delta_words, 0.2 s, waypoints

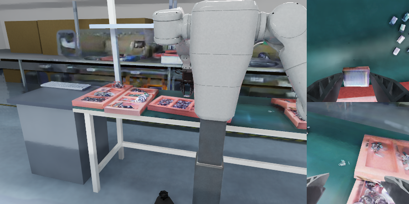R 752 297 1042, -6 61 79, 100 0 7, 79. L 225 416 1376, 1 100 5, 86 1 -51, 37. Camera 464, 0 32 95, 100 0 0

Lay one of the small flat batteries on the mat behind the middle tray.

L right 16 down 6 near 11 tipnear 1 close 37
